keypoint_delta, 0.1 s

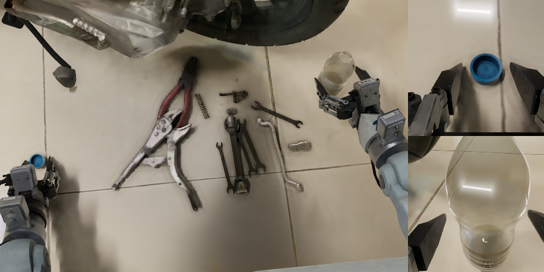R 278 1133 466, -30 42 86, 94 0 33, 87. L -355 1191 287, -13 61 78, 98 -1 18, 50. Camera 1202, 0 96 28, 100 0 0

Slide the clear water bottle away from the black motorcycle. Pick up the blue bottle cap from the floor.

R497503507505500501496500498 L499503502497500499506499501
